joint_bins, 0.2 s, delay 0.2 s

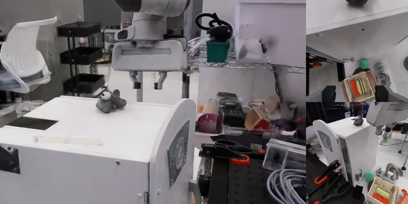R joints -32 32 3 -126 21 145 -82, 447 -224 14, -5 29 -96, 98 -16 -10, 48. Camera 215 527 242, 26 -91 -33, -96 -28 0

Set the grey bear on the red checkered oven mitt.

141 116 127 117 117 137 163 187
